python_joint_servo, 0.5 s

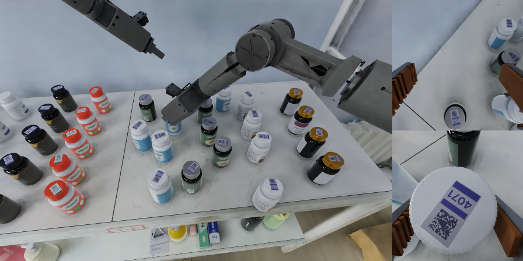R joints 26 101 -39 101 56 -7, 568 69 97, 36 53 -77, 83 -56 0, 50. L joints -43 86 -36 -114 70 13, 674 121 224, 45 -51 -73, -75 -67 0, 66. Base. Head 0 49. Camera 185 1 453, 66 0 -75, 1 -100 0
right.servo_j([0.452, 1.768, -0.672, 1.768, 0.974, -0.121])
right.gripper.move(0.050)
left.servo_j([-0.745, 1.508, -0.623, -1.989, 1.215, 0.232])
left.gripper.move(0.066)
base.move(0.000, 0.000, 0.000)
head.move(0.000, 0.853)

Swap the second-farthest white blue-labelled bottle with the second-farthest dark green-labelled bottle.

right.servo_j([0.400, 1.765, -0.699, 1.721, 0.939, -0.108])
right.gripper.move(0.037)
head.move(0.000, 0.850)
